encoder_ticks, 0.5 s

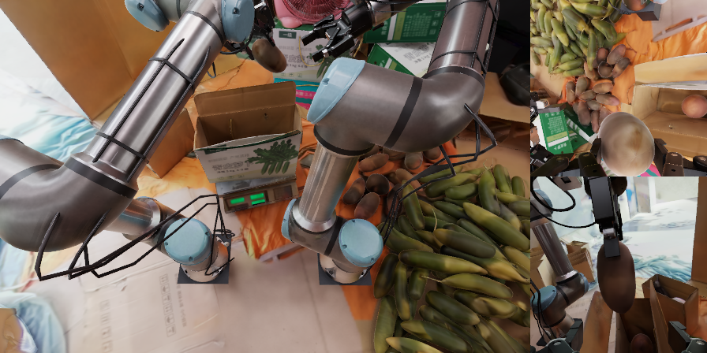R joints 66 -78 73 -28 -48 36, 463 -90 620, -29 87 -40, 96 23 -18, 87. L joints 63 -103 91 -98 -113 -42, 428 32 654, 9 -49 -87, -16 85 -50, 57. Camera -198 5 1128, 47 3 -88, 1 -100 -2
2797,1161,2877,1729,1506,2455,87,2760,881,3085,930,758,1568,57

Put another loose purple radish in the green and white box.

2776,1183,2821,1773,1489,2440,73,2760,885,3051,957,758,1568,17
